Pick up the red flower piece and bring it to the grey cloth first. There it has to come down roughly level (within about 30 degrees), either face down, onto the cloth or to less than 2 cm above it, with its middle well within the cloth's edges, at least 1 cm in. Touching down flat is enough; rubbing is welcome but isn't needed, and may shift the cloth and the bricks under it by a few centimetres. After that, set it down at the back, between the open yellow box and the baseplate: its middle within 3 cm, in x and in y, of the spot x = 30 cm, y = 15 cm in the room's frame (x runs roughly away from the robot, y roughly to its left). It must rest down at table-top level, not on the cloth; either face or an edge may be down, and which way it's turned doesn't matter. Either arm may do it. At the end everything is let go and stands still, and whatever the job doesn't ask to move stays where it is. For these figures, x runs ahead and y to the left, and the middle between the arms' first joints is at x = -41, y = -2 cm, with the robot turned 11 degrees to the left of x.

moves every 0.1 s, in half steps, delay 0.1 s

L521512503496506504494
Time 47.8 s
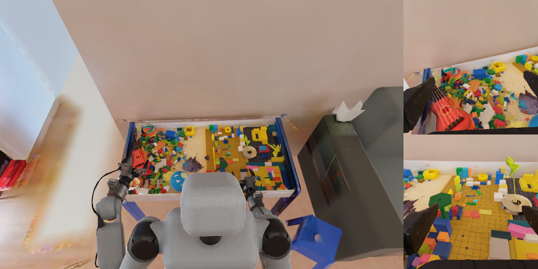C555 R554794396482527594598502518101e581769236 L419757395519527594598503479101e419768239

L541524504491512508494
L559534506488518511490e435460505
L565538506488520511493e420450510
L563538505487518509495
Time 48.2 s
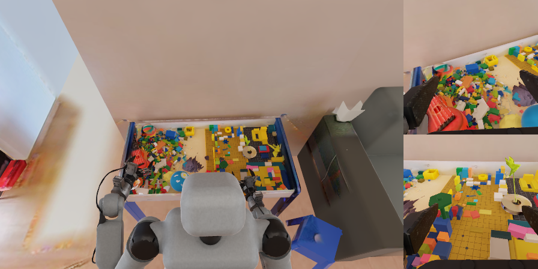C555 R554794396482527594598502518101e581769236 L427762396525533591595507471092e411763241

L563538505485518511493
L566536508487520512494e423454540
L563534508488520511495e418444544
L564540502487520512493
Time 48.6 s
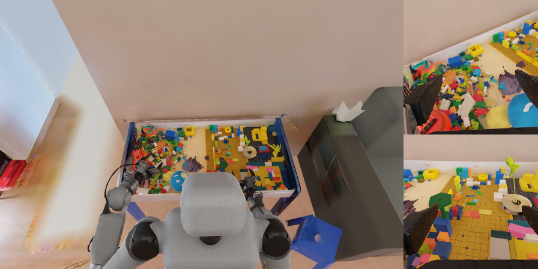C555 R554794396482527594598502518101e581769236 L438768397532542585591510460086e399757246

L563542505487518512494
L560538508488518511495e429446574
L560538508487518512493e424432587
L561542505485520513494
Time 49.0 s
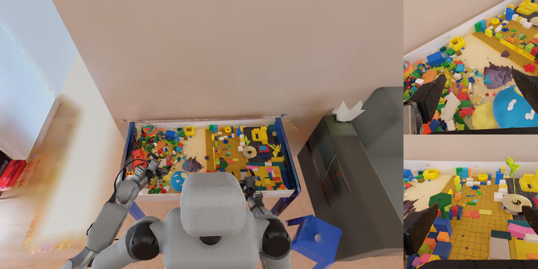C555 R554794396482527594598502518101e581769236 L452776398540554574583513446078e384747260

L561538505487520512495
L559538509488518511492e465466599
L562538509487518512493e475476603
L558538507487518512500
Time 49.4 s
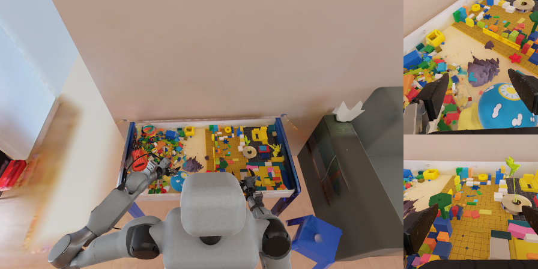C555 R554794396482527594598502518101e581769236 L464784399544564563574514434070e375739279

L562534509488520511493
L558538510488520514494e486440622
L552538510488518514500
L553540511488518514493
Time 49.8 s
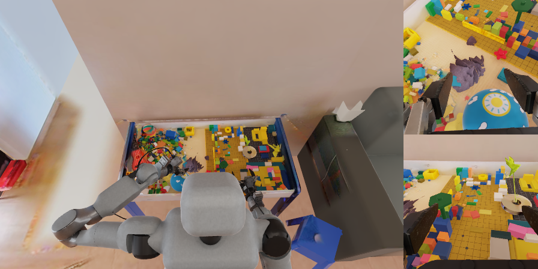C555 R554794396482527594598502518101e581769236 L477792400547572550564512424063e373733301

L555542513488520514494
L549542513488518514495
L546546512488518514492e537452610
L546550515488518514493
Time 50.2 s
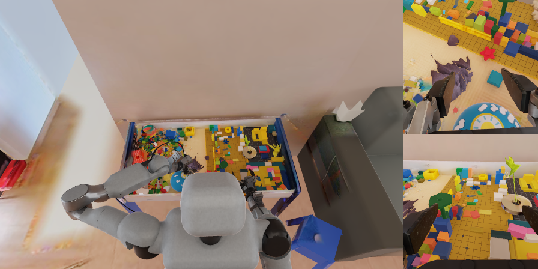C555 R554794396482527594598502518101e581769236 L488800401547580537552509415056e378724324

L543550512488518514500
L536548510489516512500e551474583
L526544511491514511500
L521540511491510508500
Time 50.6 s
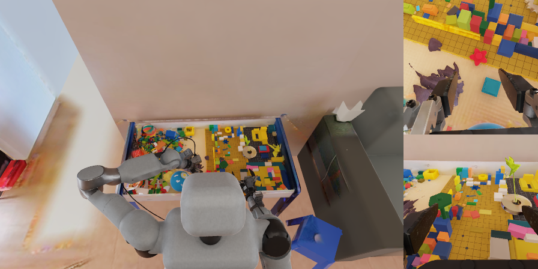C555 R554794396482527594598502518101e581769236 L497809403544586524540505409051e387718341

L515532511493508507500
L512526508495506507500e535468542
L509520508498504504500e531462537
L504518507
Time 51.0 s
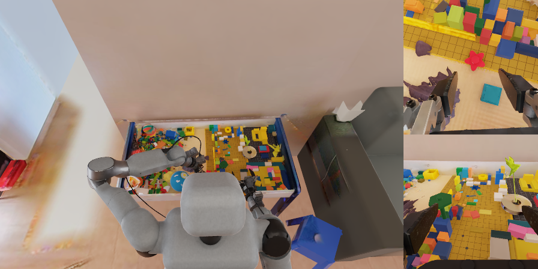C555 R554794396482527594598502518101e581769236 L501815404542589518535502406051e394716350

L500518506
L505516503499500501500e522476521
L505516503e526466525
L501514507500502503500
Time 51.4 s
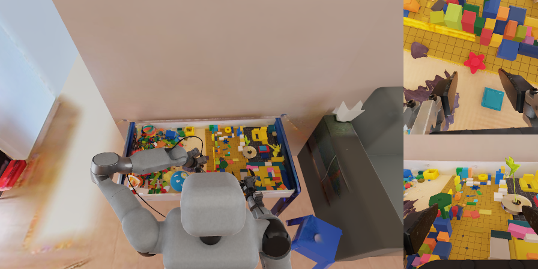C555 R554794396482527594598502518101e581769236 L503818404542589517534502406051e397712354

L498510504
L501504501
Le509482508
Le509482508
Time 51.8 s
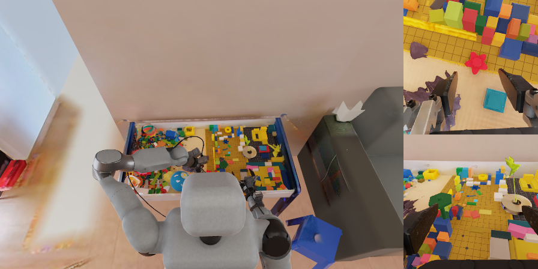C555 R554794396482527594598502518101e581769236 L503819405541590516533502406051e400710356

L496502504
L497502503
hold
hold
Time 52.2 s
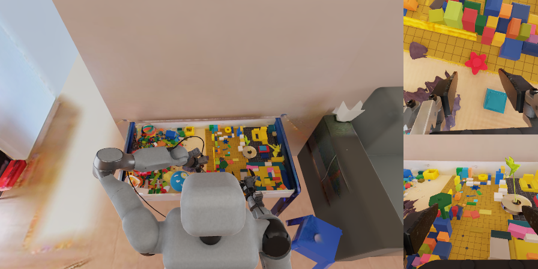C555 R554794396482527594598502518101e581769236 L503819405541590517533502406050e400708357

hold
hold
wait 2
L507516502
L514534504500498500500
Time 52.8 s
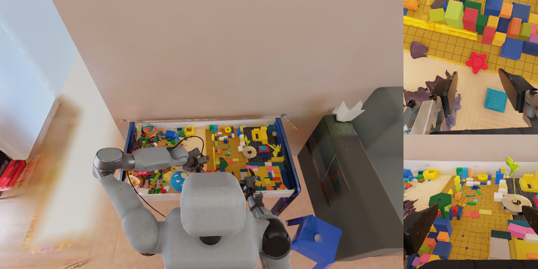C555 R554794396482527594598502518101e581769236 L503820405541590517533502406050e401708357

L515542502
L513536502e533496524
L510528505499498501500e531486523
L503524506
